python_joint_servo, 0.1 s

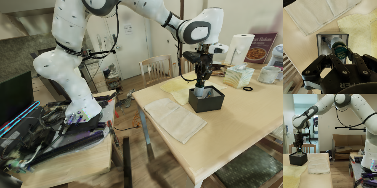R joints -8 40 4 -87 -2 126 4, 703 -62 179, -2 1 -100, 12 99 1, 39. Camera 311 -582 519, 5 84 -54, 97 -16 -16
arm.servo_j([-0.142, 0.703, 0.064, -1.523, -0.031, 2.208, 0.063])
arm.gripper.move(0.039)

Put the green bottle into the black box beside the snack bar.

arm.servo_j([-0.136, 0.741, 0.055, -1.575, -0.046, 2.317, 0.067])
arm.gripper.move(0.000)
